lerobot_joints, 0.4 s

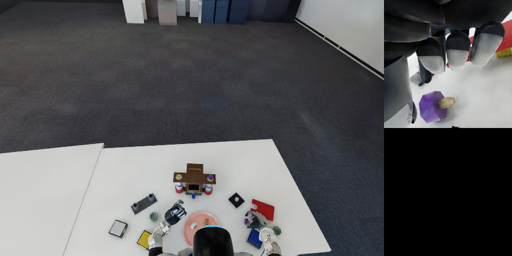R joints 19 -52 2 7 -13 -8 7, 244 -252 35, 14 57 -81, -98 22 -1, 35, tips -14 -73 126, -14 -121 125, -1 -82 78, 13 -84 73, 29 -89 66. L joints 6 13 6 -1 -63 38 -53, 248 93 199, 10 -19 98, 81 -55 -19, 33, tips 20 67 134, 18 113 133, 20 80 82, 32 83 74, 44 86 63. Camera -127 66 1125, 68 -3 -73, -1 -100 3
{"right_j1.pos": 19.2, "right_j2.pos": -51.8, "right_j3.pos": 2.5, "right_j4.pos": 6.7, "right_j5.pos": -12.7, "right_j6.pos": -7.8, "right_j7.pos": 6.9, "right_grip.pos": 41, "right_thumb_x.pos": -13.8, "right_thumb_y.pos": -73.4, "right_thumb_z.pos": 125.7, "right_index_x.pos": -13.9, "right_index_y.pos": -121.4, "right_index_z.pos": 124.6, "right_middle_x.pos": -1.3, "right_middle_y.pos": -82.2, "right_middle_z.pos": 77.7, "right_ring_x.pos": 13.1, "right_ring_y.pos": -84.3, "right_ring_z.pos": 73.3, "right_little_x.pos": 28.5, "right_little_y.pos": -88.5, "right_little_z.pos": 66.4, "left_j1.pos": 6.0, "left_j2.pos": 12.8, "left_j3.pos": 6.0, "left_j4.pos": -1.1, "left_j5.pos": -62.5, "left_j6.pos": 38.3, "left_j7.pos": -53.3, "left_grip.pos": 38, "left_thumb_x.pos": 19.6, "left_thumb_y.pos": 66.8, "left_thumb_z.pos": 134.3, "left_index_x.pos": 18.2, "left_index_y.pos": 112.7, "left_index_z.pos": 132.8, "left_middle_x.pos": 19.5, "left_middle_y.pos": 80.1, "left_middle_z.pos": 82.4, "left_ring_x.pos": 32.2, "left_ring_y.pos": 82.6, "left_ring_z.pos": 74.5, "left_little_x.pos": 44.3, "left_little_y.pos": 85.5, "left_little_z.pos": 63.1}

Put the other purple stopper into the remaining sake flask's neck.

{"right_j1.pos": 14.9, "right_j2.pos": -49.3, "right_j3.pos": 5.8, "right_j4.pos": 16.2, "right_j5.pos": -15.1, "right_j6.pos": -13.1, "right_j7.pos": 4.9, "right_grip.pos": 47, "right_thumb_x.pos": -13.5, "right_thumb_y.pos": -74.2, "right_thumb_z.pos": 125.6, "right_index_x.pos": -13.8, "right_index_y.pos": -120.6, "right_index_z.pos": 124.5, "right_middle_x.pos": -1.3, "right_middle_y.pos": -82.2, "right_middle_z.pos": 77.8, "right_ring_x.pos": 13.1, "right_ring_y.pos": -84.3, "right_ring_z.pos": 73.3, "right_little_x.pos": 28.5, "right_little_y.pos": -88.5, "right_little_z.pos": 66.4, "left_j1.pos": 6.0, "left_j2.pos": 12.8, "left_j3.pos": 6.0, "left_j4.pos": -1.1, "left_j5.pos": -62.5, "left_j6.pos": 38.3, "left_j7.pos": -53.3, "left_grip.pos": 43, "left_thumb_x.pos": 19.7, "left_thumb_y.pos": 67.2, "left_thumb_z.pos": 134.2, "left_index_x.pos": 18.3, "left_index_y.pos": 112.5, "left_index_z.pos": 132.7, "left_middle_x.pos": 19.5, "left_middle_y.pos": 80.1, "left_middle_z.pos": 82.5, "left_ring_x.pos": 32.2, "left_ring_y.pos": 82.6, "left_ring_z.pos": 74.5, "left_little_x.pos": 44.3, "left_little_y.pos": 85.5, "left_little_z.pos": 63.1}
